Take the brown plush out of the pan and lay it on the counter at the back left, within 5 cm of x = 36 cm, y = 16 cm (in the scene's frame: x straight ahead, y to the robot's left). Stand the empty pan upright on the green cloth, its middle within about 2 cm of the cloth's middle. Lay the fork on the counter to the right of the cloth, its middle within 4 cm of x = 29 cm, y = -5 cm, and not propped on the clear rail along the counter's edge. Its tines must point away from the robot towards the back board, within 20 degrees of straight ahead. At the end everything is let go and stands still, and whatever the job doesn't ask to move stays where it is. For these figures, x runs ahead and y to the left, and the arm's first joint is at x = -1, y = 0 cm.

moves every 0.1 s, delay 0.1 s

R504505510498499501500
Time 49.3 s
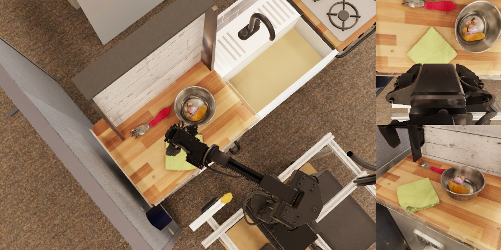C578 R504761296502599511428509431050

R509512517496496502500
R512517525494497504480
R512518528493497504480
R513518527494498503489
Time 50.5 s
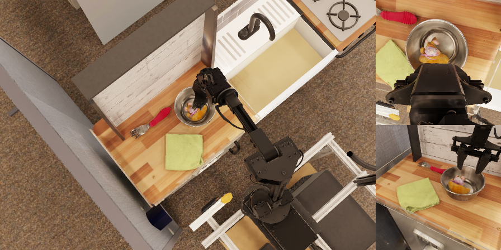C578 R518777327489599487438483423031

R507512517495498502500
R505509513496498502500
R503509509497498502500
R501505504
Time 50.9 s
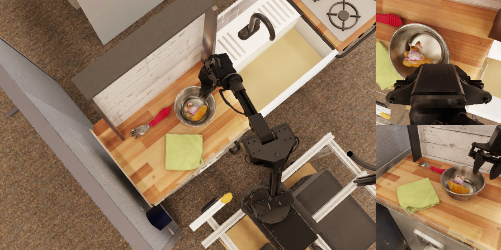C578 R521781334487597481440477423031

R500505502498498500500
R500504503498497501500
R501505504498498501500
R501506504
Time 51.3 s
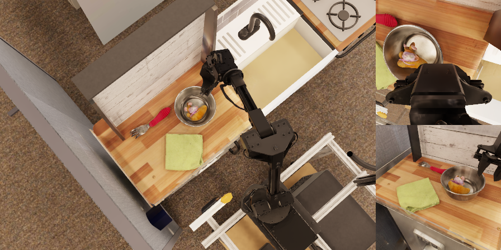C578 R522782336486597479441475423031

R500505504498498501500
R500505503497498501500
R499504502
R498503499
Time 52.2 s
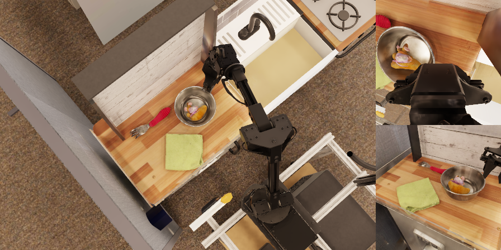C578 R523784339486596476441473424031

R498501499
hold
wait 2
R495511495
R490522489
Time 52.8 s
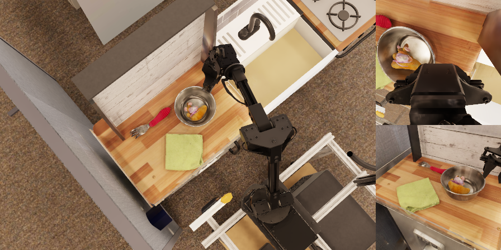C578 R523784339485596477442472424031

R490526488
R492524490
R496513496500500500470
R499506498500500500470
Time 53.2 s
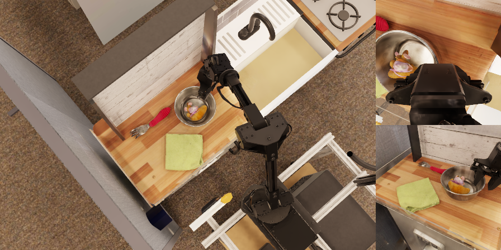C578 R520792336485596476442472424024

R499502500501500500484
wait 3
R499489500
R499476500
R500470499
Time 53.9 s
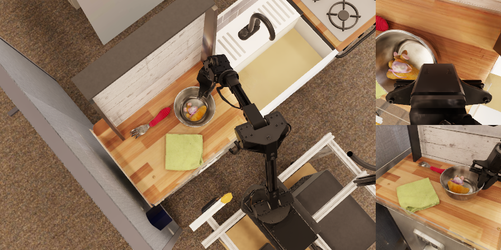C578 R520792335485596475442471424005

R500466500
R500478502
R500488502
R501494501
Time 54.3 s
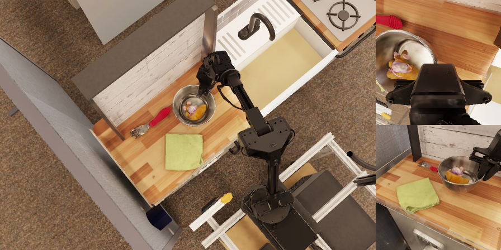C578 R519784334484595475442470424005

R501494501
R501494501
R501495500
R501496501
R501496501
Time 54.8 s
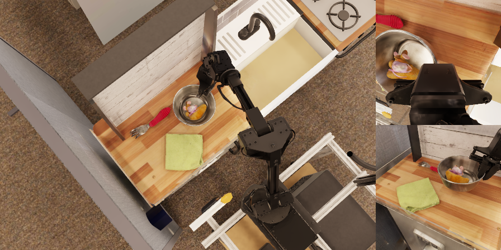C578 R520784334484595475442470424005

R500498501
hold
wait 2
R496500491500495500497
R493500481500490500497
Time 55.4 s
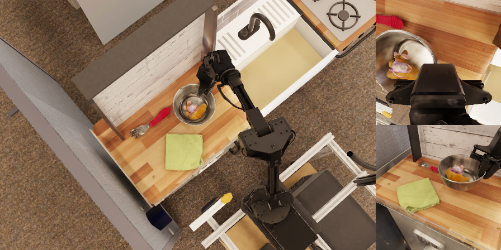C578 R519783334485596475442471424005

R487499471500485500497
R484501466500482500497
R487501475500487501497
R488501476501487501497
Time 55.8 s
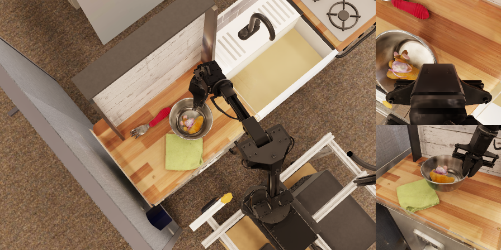C578 R515782324490595472458470414005

R487502471501484500497
R490502475500488500497
R488503477501488501497
R489503478501488501497
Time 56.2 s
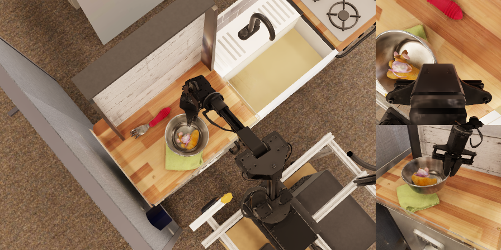C578 R510782314495595471473470408005

R491503479500489500497
R491503483500491500497
R496507491501495501497
R498511496501497501497
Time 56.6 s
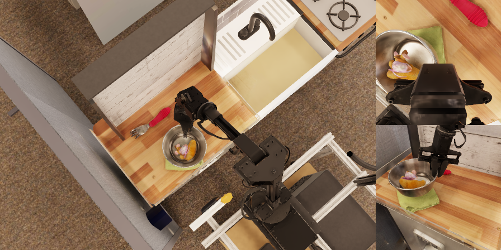C578 R507783308498595470484470406005

R500512497
R499511498
R499511497
R499512497499498500497
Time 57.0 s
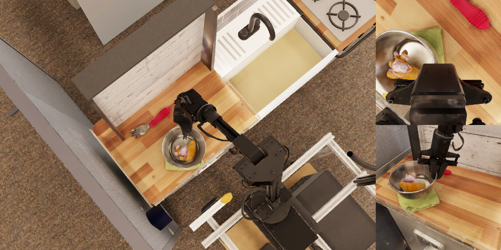C578 R507785307497596472486472405005

R500512496
R500510497
R500507497
R500505498
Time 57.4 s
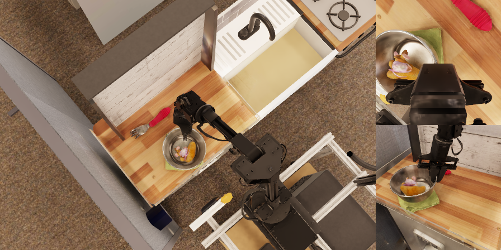C578 R507787307498596472487472405005

R500505498
R500505498
R500505498
R500503499
hold
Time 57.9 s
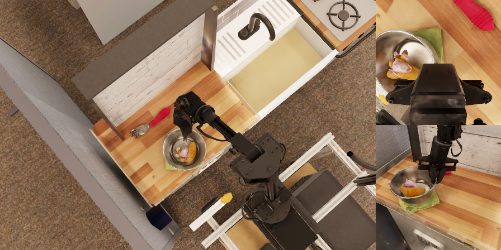C578 R507788307498596472488472405005

hold
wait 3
R499503499
R500506500
R500507499
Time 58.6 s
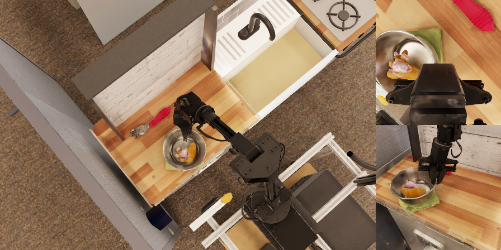C578 R507789307498596472488472405005

R500504499500500500525
R500502500500500500525
R500501500500500500517
hold
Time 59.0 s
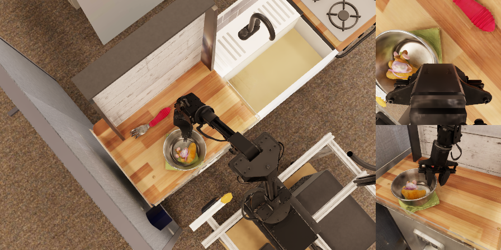C578 R507790307499596472488472405027

hold
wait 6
R500486504
R500472508
R494476509502492499500
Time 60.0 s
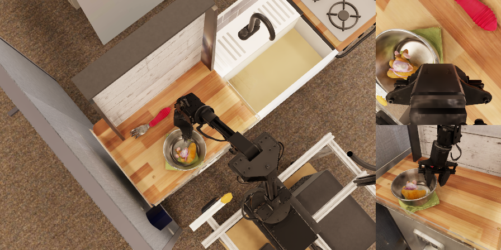C578 R507789306500595470489470405028

R486482512507485501500
R485492510507482500518
R483496506506481500518
R484499506505481500510
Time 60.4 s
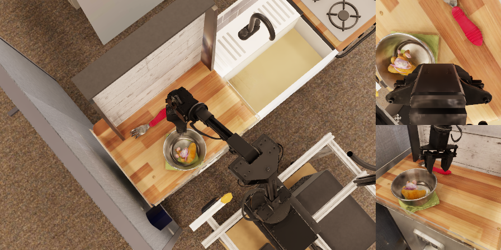C578 R502783310502598479508478403040

R484499507506482500500
R484499507506482501500
R484499507506482501500
R484499507506482502500
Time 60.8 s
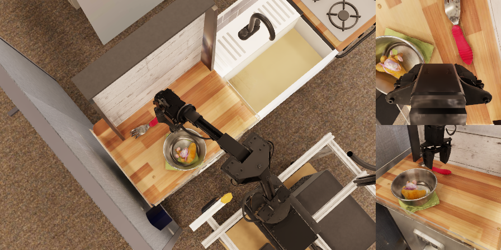C578 R496783312506599487533485407045

R483499508506482503500
R483502508506482503500
R485503508505485503500
R489503505503490501500
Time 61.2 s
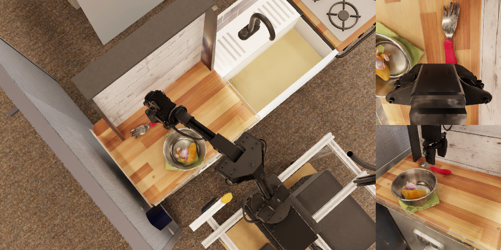C578 R490784315504600495556493418045

R494504504502494501500
R496505504502496501500
R498506503502497500500
R498507502502497500500
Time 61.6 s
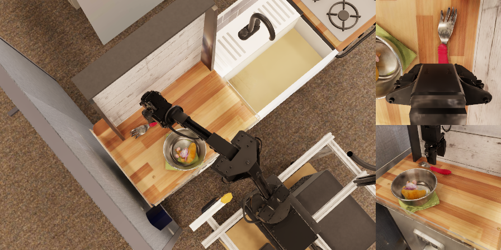C578 R487786316503600497563496423045

R497507502501497500500
R498507502501497500500
R499505502
hold
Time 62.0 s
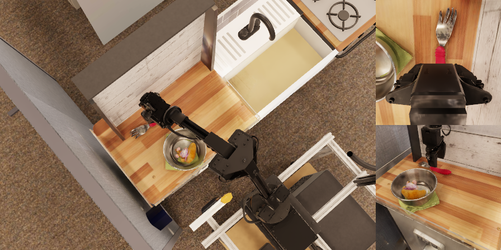C578 R486789316502600499566498425045

hold
hold
hold
R501512500
R502525499
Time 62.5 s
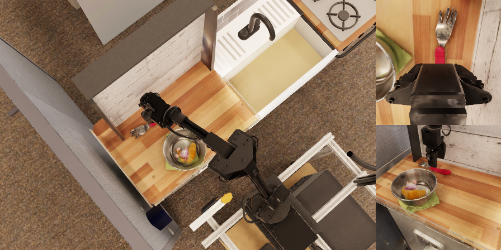C578 R486789317501600500566499425045

R502527499
R504525497
R502513499500500500460
R501505499499500500460
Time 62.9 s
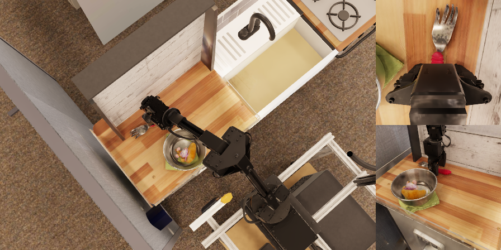C578 R486798317501600500566500425038

R501501499499500500469
R500500499500500500480
R500500499500500499480
R500500500500500500480
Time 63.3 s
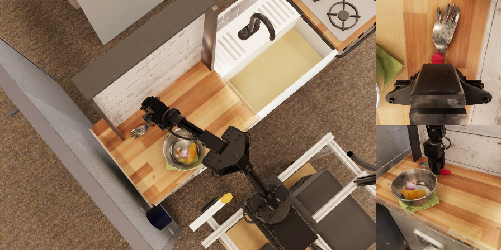C578 R486799317501600500566500425021

R500491499
R501482499
R500472500
R499464501
R500468501
R498473502
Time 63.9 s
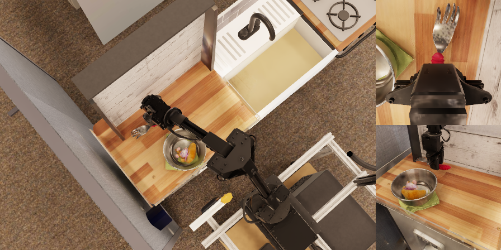C578 R487791316503600498566497425021

R499483502
R499491501
R500495501
R500495501
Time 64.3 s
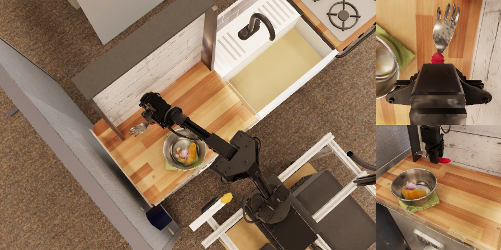C578 R487787316502600499566498425021

R500495501
R500495501
R500496501
R500497501
hold
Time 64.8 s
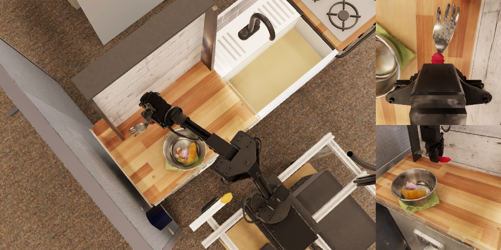C578 R487786316502600499566498425021

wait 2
R504501500500504500490
R507501500500508500490
R512502501500513500490
R517503501500517500490
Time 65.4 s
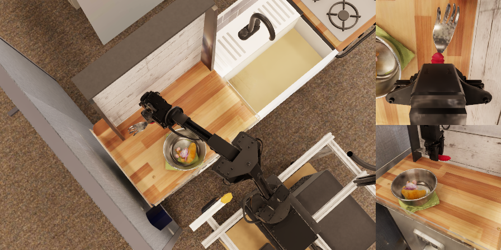C578 R487785316502600499562499422021

R520504502500519500490
R520504502500519500490
R520504502500520500490
R520504502500520500490
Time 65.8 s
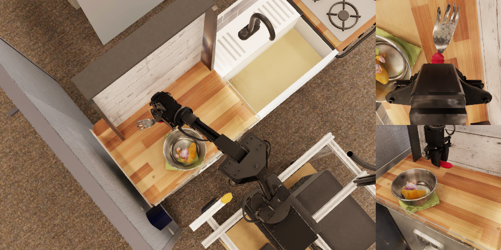C578 R494786316502600498540497408021

R520504502501520500490
R520504502501520501490
R520504501500519501490
R521504501500520500490
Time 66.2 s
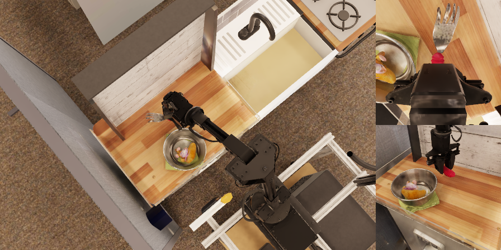C578 R502787317502600498514498401021

R520504501500520500490
R519504501500520501490
R520504502500520501490
R520504501500520501490
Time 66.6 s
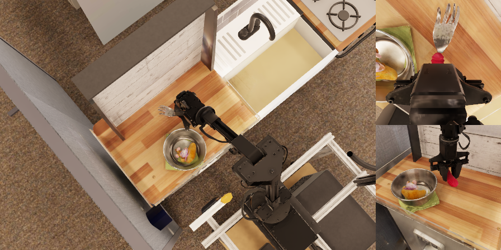C578 R509788317502600498487498401021

R520504500500520500490
R520504501501520500490
R520504501501520501490
R520504501500520501490
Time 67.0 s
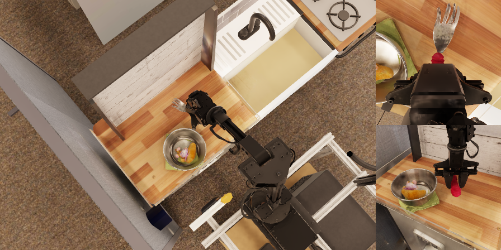C578 R517789318502600498460498408021

R520508501500520500490
R517511501500518500490
R512509500500512500490
R507510500500506500490
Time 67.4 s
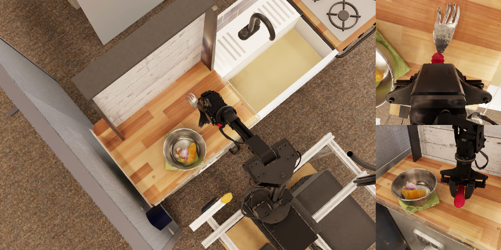C578 R523791318501600498439499420021

R504513499500503500490
R502513499
R503513498
R503512498
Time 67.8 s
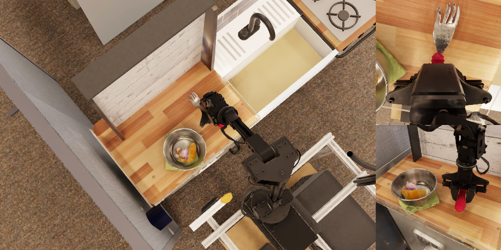C578 R524793319500600499437500422021

R503511498499503500490
R503511499
R502510499
R502507498
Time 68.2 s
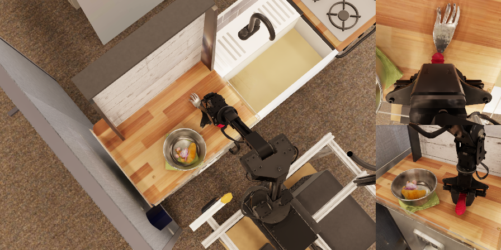C578 R524796319500600499437500423021

R502505498
R502504499
R502504499
R501504498499502500524
R501503498499501500524
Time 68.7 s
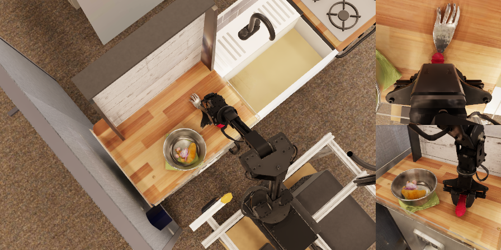C578 R525797319501600499436499423022

R501502500500500500519
R501501500
hold
hold
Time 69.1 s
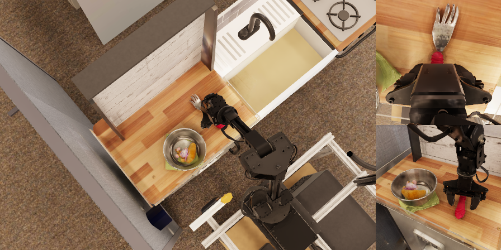C578 R525798319501600499436499423043

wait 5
R499485500
R500470500
R492459491500497500500
R484454483501494501500
R476469477502491501507
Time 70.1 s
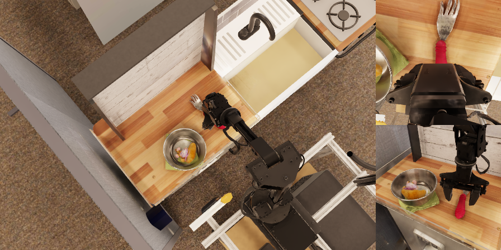C578 R525788315502600495436498423043

R473486473502490501507
R474496471500489500500
R483497480500492500500
R485498480500493500500
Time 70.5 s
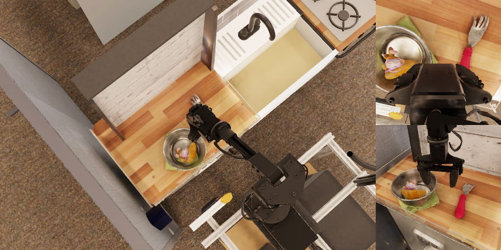C578 R515782307500600498446499416049

R484498478500493500500
R482498477500492500500
R486498481500493500500
R489497487500495500500
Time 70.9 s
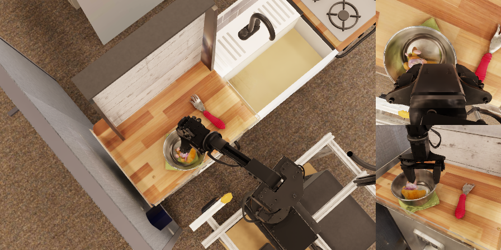C578 R509783299501600498453499412049

R491498489500496500500
R493498490500496500500
R493498491500497500500
R493497492
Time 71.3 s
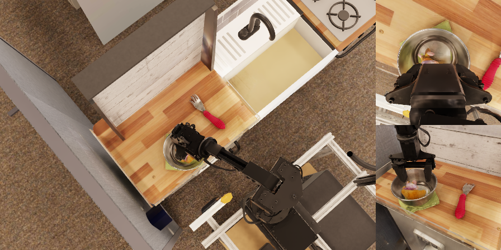C578 R506783295501600498458498409049

R494498492501497500500
R495498492500497500500
R494498493500497500500
R495497496
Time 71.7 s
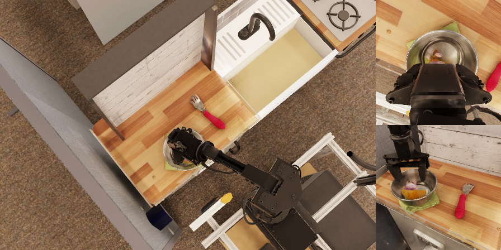C578 R504783293501600498460498408049

R498498497
R500498499
R499498499
R499498498
R500498499
R500499499
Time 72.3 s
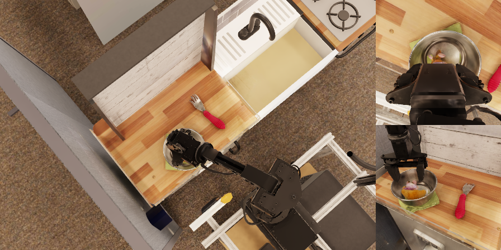C578 R504783292501600498461498408049

hold
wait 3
R500509499
R501519499
R501524499
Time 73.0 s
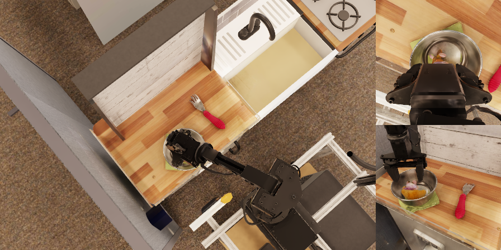C578 R503783292501600498461499408049

R503528498
R502524499
R501520499
R501512499500500499460
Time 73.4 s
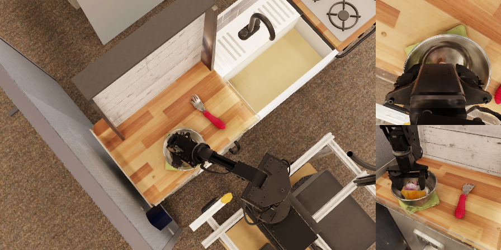C578 R503792292500600499461499408049

R502506499500500499460
R501503500500500500465
R501503500500500500467
R501503500500500500467
